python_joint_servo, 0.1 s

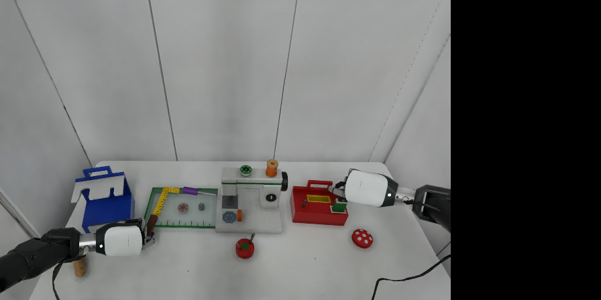R joints -73 -66 108 35 -60 -10 -58, 549 -359 168, 48 -6 -88, 12 99 0, 87, tips -64 98 176, -57 207 164, -41 122 106, -58 127 97, -85 124 93. L joints -50 61 -92 25 84 8 59, 471 268 58, 76 -14 -64, -18 -98 0, 47, tips -5 119 188, -5 186 181, 5 124 115, 24 130 113, 45 130 116. Camera 9 5 828, 74 1 -67, 0 -100 -1
right.servo_j([-1.272, -1.144, 1.889, 0.605, -1.041, -0.168, -1.018])
right.gripper.move(0.087)
right.move_thumb(-0.064, 0.098, 0.176)
right.move_index(-0.057, 0.207, 0.164)
right.move_middle(-0.041, 0.122, 0.106)
right.move_ring(-0.058, 0.127, 0.097)
right.move_little(-0.085, 0.124, 0.093)
left.servo_j([-0.879, 1.063, -1.611, 0.429, 1.458, 0.148, 1.034])
left.gripper.move(0.047)
left.move_thumb(-0.005, 0.119, 0.188)
left.move_index(-0.005, 0.186, 0.181)
left.move_middle(0.005, 0.124, 0.115)
left.move_ring(0.024, 0.130, 0.113)
left.move_little(0.045, 0.130, 0.116)

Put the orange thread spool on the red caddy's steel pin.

right.servo_j([-1.319, -1.237, 1.887, 0.424, -1.044, -0.157, -0.917])
right.gripper.move(0.094)
left.gripper.move(0.044)
